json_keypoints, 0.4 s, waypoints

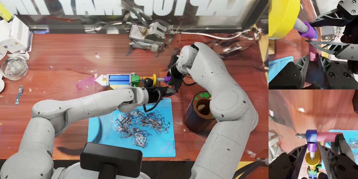R 545 -126 83, 5 30 -95, -98 -17 -11, 38. L 493 -163 76, 43 -82 -38, 4 -40 91, 24. Camera 0 -62 1121, 41 7 -91, 17 -98 0
{"right": {"points": [539.0, -162.3, 196.8, 573.4, -121.1, 85.7, 517.1, -131.1, 79.4]}, "left": {"points": [440.9, -65.3, 121.2, 493.7, -172.2, 95.6, 492.0, -154.5, 55.7]}}

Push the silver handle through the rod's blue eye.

{"right": {"points": [538.1, -172.9, 228.9, 575.8, -131.0, 118.2, 513.0, -142.3, 111.2]}, "left": {"points": [440.8, -65.2, 121.1, 493.2, -167.4, 84.8, 492.5, -159.3, 66.5]}}
